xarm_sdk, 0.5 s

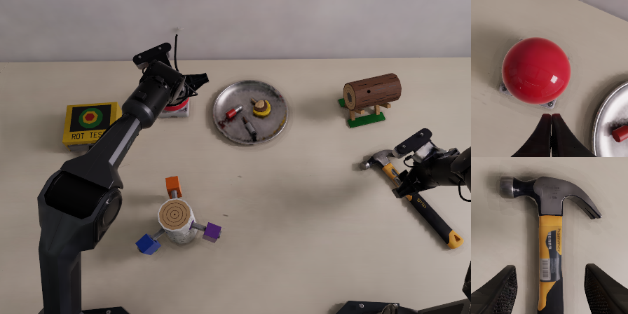R 328 -400 77, 35 7 -94, 53 -84 14, 51. L 518 138 136, 48 5 -87, 32 -94 12, 0. Camera 1 1 876, 43 0 -90, -2 -100 0
right.set_servo_cartesian([328.0, -400.2, 77.1, 171.7, -19.0, 34.8])
right.set_gripper_position(436)
left.set_servo_cartesian([518.5, 137.8, 135.8, 172.0, -28.1, 22.8])
left.set_gripper_position(0)

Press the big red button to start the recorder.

right.set_servo_cartesian([315.0, -424.6, 84.4, 179.8, -22.3, 32.8])
right.set_gripper_position(442)
left.set_servo_cartesian([566.9, 158.4, 127.5, 178.5, -34.5, 11.9])
